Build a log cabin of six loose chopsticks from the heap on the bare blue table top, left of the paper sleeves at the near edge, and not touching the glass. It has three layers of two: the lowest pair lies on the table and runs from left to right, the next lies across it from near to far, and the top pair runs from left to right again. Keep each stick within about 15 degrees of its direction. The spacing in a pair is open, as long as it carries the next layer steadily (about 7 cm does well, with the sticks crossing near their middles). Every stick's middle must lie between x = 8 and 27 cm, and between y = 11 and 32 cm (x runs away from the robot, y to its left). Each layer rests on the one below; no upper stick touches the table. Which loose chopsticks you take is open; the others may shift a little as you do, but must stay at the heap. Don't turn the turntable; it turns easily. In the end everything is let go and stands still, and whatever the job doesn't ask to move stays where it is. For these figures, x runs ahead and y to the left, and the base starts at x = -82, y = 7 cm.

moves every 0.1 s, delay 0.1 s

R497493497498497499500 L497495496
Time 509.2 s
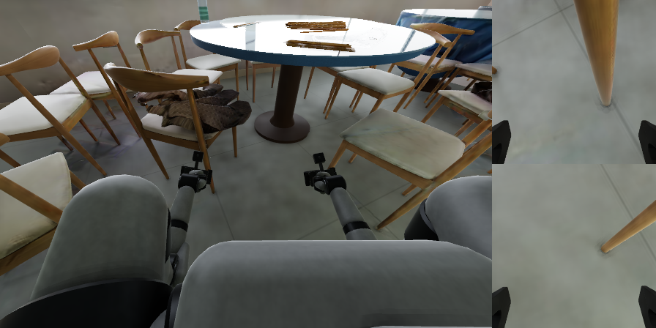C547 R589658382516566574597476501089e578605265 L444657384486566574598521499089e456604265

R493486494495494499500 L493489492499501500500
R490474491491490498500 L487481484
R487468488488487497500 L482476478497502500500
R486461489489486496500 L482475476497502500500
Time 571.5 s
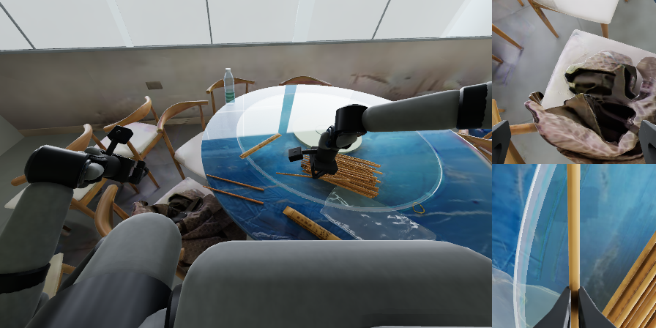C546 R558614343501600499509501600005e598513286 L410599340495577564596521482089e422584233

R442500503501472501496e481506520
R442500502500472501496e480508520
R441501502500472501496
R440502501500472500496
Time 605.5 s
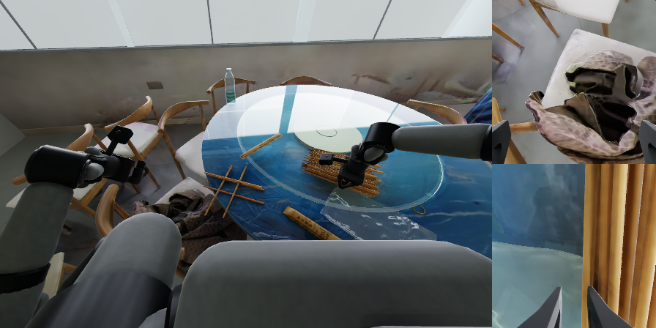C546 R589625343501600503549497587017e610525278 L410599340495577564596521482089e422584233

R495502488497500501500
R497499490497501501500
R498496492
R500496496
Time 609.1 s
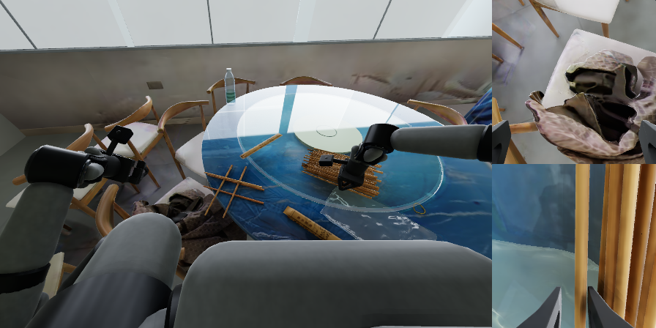C546 R589627342500600499549501587018e610525278 L410599340495577564596521482089e422584233

hold
R500500501501499500482
R500500501501499500482
R501500501501500500493
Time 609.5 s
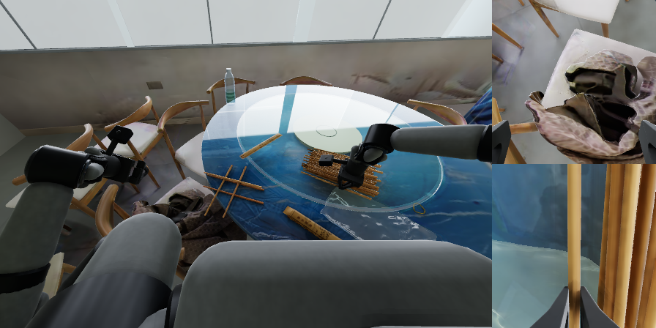C546 R589627342500600499549501587006e610525278 L410599340495577564596521482089e422584233

R501498501
R500498498
R500498499
R500496498
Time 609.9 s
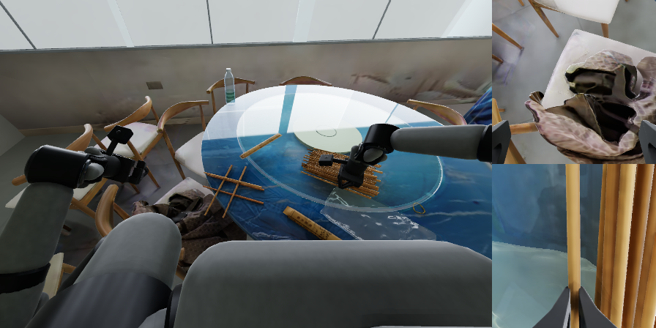C546 R589627342500600500549500587005e610525278 L410599340495577564596521482089e422584233

R500494498
R499490498
R499487498
R499486498
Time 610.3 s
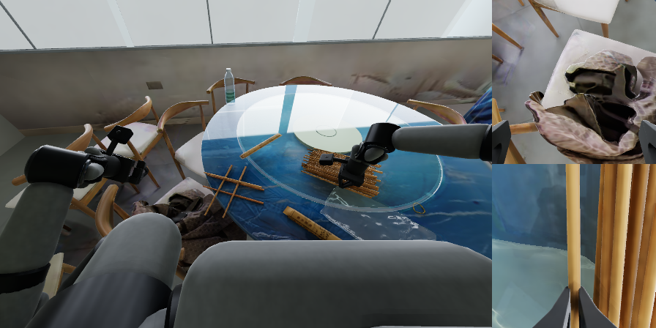C546 R589625343500600501548499587005e610525278 L410599340495577564596521482089e422584233

R501488497
R501493497
R500496496
R500498496
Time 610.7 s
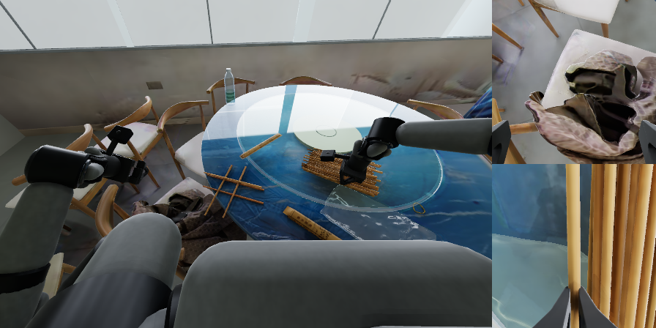C546 R589622343500600502548498588005e610523277 L410599340495577564596521482089e422584233

R500498496
R500498496
R500498496
R500498497
R500499498
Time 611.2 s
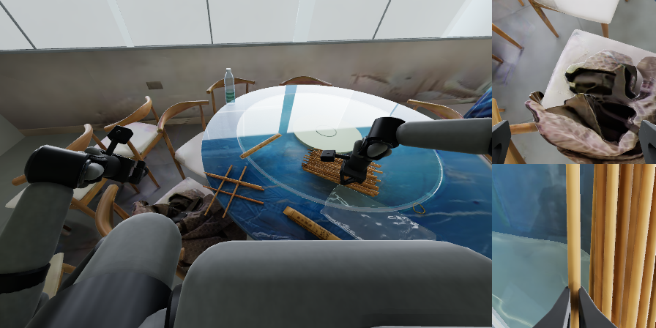C546 R589622343500600501548499587005e611523277 L410599340495577564596521482089e422584233

R500499498
hold
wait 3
R498488500
R496478500
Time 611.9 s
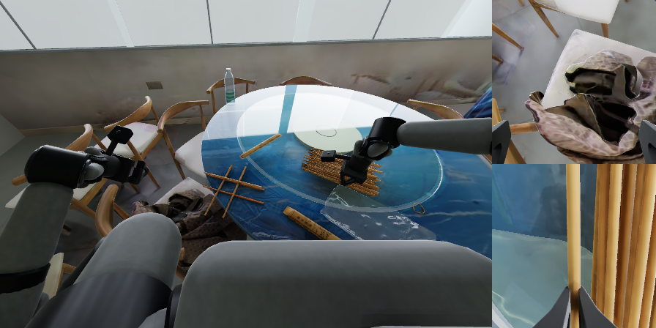C546 R589621342500600500549500587005e610522276 L410599340495577564596521482089e422584233

R480475503501499500496
R466479503501498500496
R447490503500496500496
R435496505501494500496
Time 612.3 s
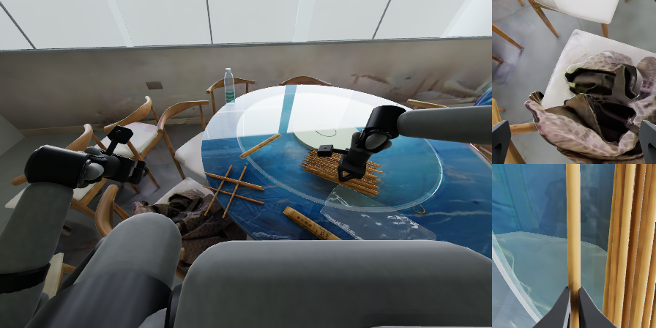C546 R581614340501600499549501587005e609520278 L410599340495577564596521482089e422584233

R428500505501493501496
R428503503501494501496
R429505501500495500496
R427504501500494501496
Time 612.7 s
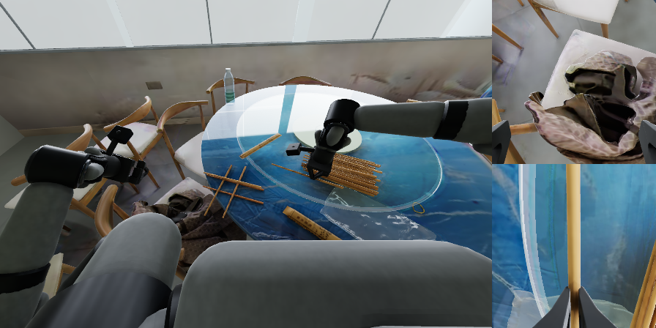C546 R555613342501600500543499590005e601526289 L410599340495577564596521482089e423584233

R427503501500494501496
R431503502500496501496
R429504501500495501496
R428504500500495501496e446517525
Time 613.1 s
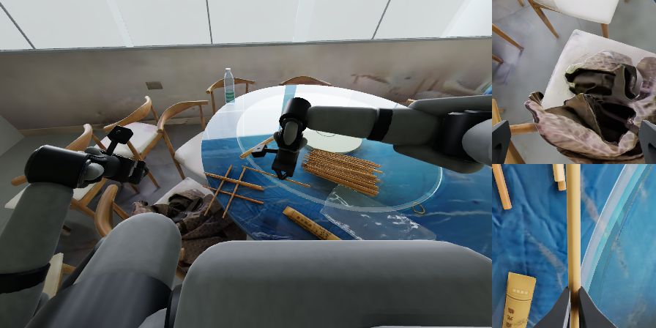C546 R528614342501600500537499593005e586538302 L410599340495577564596521482089e423584233

R427503500500495501496e441509521
R429500503501495501496
R432503503502495501496
R438507502501496500496
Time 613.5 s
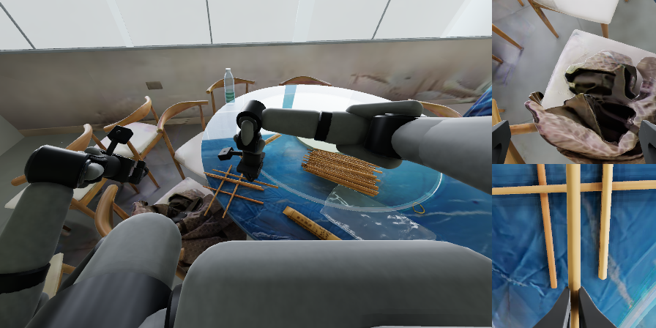C546 R501616341500600499531501595005e565543309 L410599340495577564596521482089e423584233

R452518501e450496501
R463526500e459497497
R479527501
R490526502
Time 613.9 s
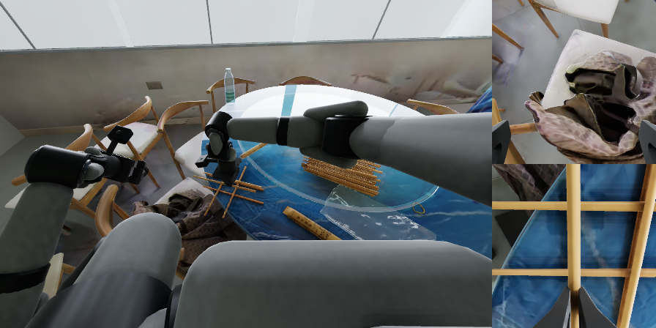C546 R484624341501600499529501596005e547544309 L410599340495577564596521482089e423584233

R497523500
R499518500
R498508502e495496499
R497503502e495493499
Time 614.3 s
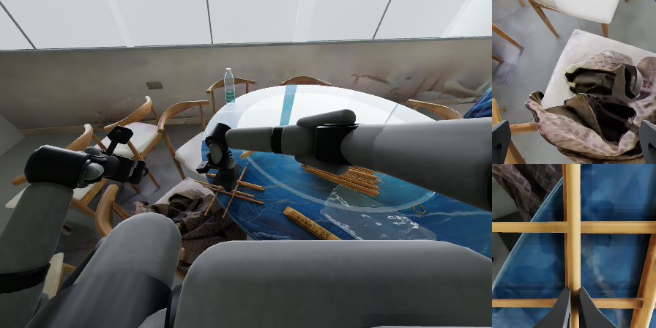C546 R484632341501600499529501596005e544547309 L410599340495577564596521482089e423584233

R497498503
R498498503
R498499502
R498499502
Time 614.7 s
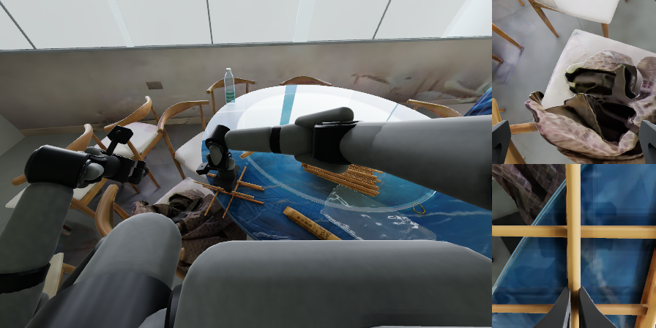C546 R484633341501600499529501596005e543546308 L410599340495577564596521482089e423584233

R499499502
R499499501
hold
hold
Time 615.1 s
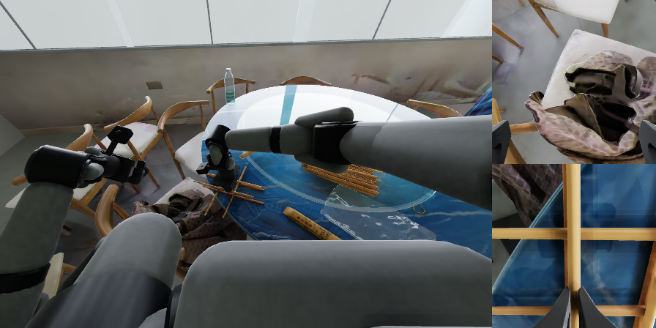C546 R484633341500600499529501596005e543546308 L410599340495577564596521482089e423584233

R500499501500500500514
R500499501500500500513
R500499500500500500511
hold
hold
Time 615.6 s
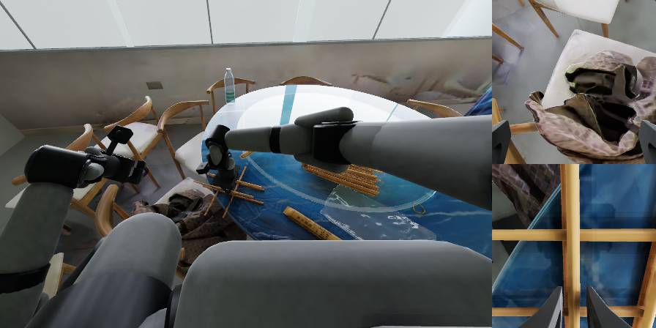C546 R484633341500600499529500596016e543545308 L410599340495577564596521482089e423584233

hold
R499488500
R500478500
R501464500
R505457501
R510454502e512465501
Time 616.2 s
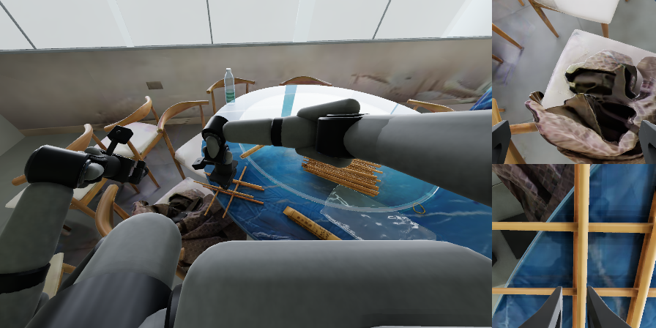C546 R482624340499600499528501596016e544541309 L410599340495577564596521482089e423584233

R512454501e511460499
R513458502
R511464501
R511473500
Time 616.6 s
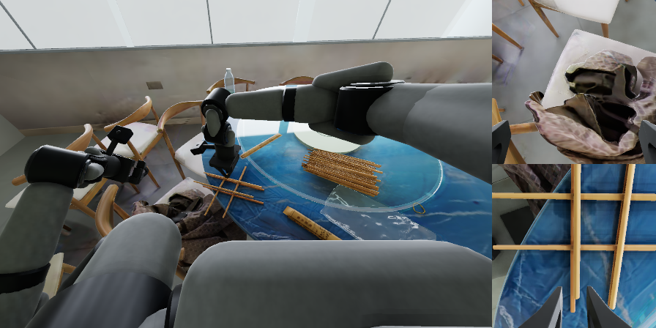C546 R485607340499600499528501596016e548529309 L410599340495577564596521482089e423584233

R510478500e504470493
R506487500e500475494
R503493502
R500498501
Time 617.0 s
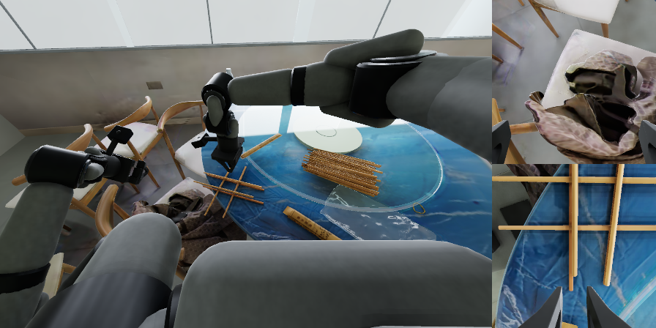C546 R488600340501600500528499596016e549521307 L410599340495577564596521482089e423584233

hold
hold
hold
hold
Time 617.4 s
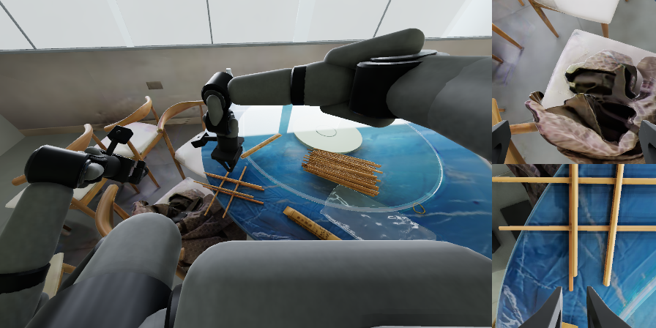C546 R488600340501600500528500596016e549521307 L410599340495577564596521482089e423584233

hold
hold
hold
hold
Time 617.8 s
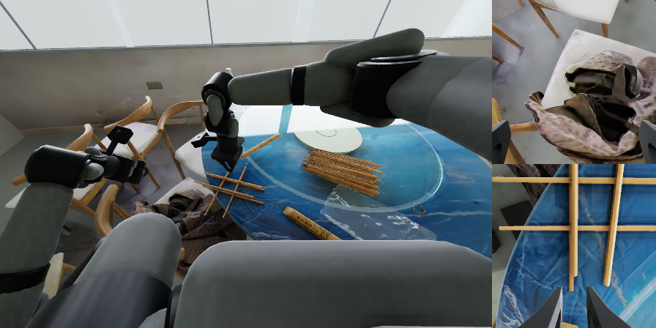C546 R488600340501600500528500596016e549521307 L410599340495577564596521482089e423584233

hold
hold
hold
hold
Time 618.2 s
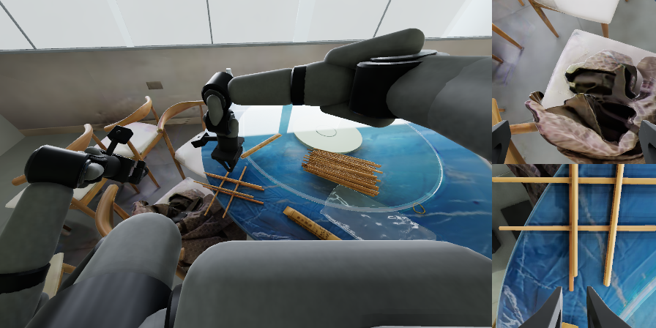C546 R488600340501600500528500596016e549521307 L410599340495577564596521482089e423584233

done
